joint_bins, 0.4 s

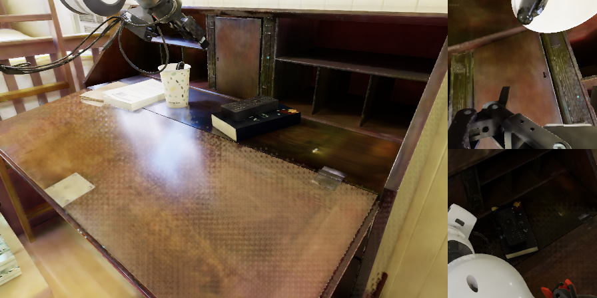R joints -7 11 3 -142 2 199 10, 642 -40 160, 71 -4 -70, 20 97 15, 84. Camera 62 -665 281, 65 60 -47, 67 -74 -1

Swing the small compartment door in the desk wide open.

127 138 129 139 133 129 133 255
